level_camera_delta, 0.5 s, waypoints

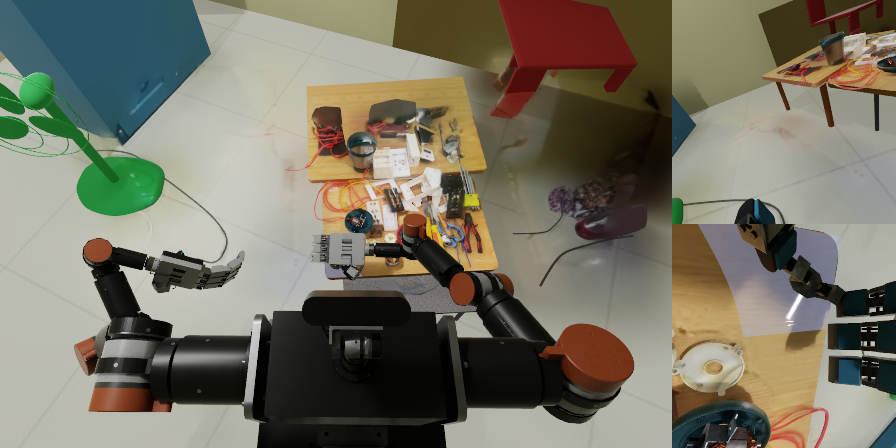R -25 1275 552, 4 95 31, 80 16 -58, 48, tips -99 -59 140, -111 -129 142, -77 -133 135, -52 -151 133. L -470 1143 528, -2 35 94, 100 1 2, 145, tips -104 36 147, -157 205 127, -127 222 126, -95 234 127. Camera 1303, -2 87 49, 100 2 0

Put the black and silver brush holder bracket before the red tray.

R498467500500501501499t500500500i500500500r500500500
